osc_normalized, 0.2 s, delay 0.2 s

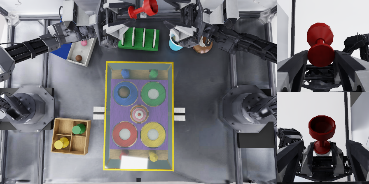R 261 -84 374, 1 82 57, 100 -1 -1, 57. L 256 17 371, 0 -82 57, -100 0 1, 35. Camera -2 -7 865, 9 1 -100, 0 -100 -1

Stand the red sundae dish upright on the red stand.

[-0.012, 0.081, 0.056, 0.010, 0.014, 0.010, -1.00, 0.000, 0.000, 0.000, 0.000, 0.000, 0.000, 0.18]
